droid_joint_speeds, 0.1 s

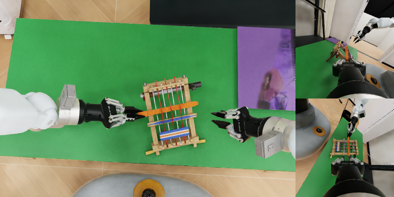R joints -2 12 -60 112 8 7 -32, 413 -169 423, 29 61 -74, 81 25 53, 20. L joints 152 55 -50 -89 -108 -37 38, 416 39 372, 13 -92 -37, -89 -27 37, 16. Camera 172 -2 1461, 26 2 -97, 9 -100 0

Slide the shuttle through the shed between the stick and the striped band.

[0.00, 0.00, 0.00, 0.00, 0.00, 0.00, 0.00, 0.79, 0.06, -0.26, -0.16, -0.33, 1.28, -0.28, -1.25, 1.00]
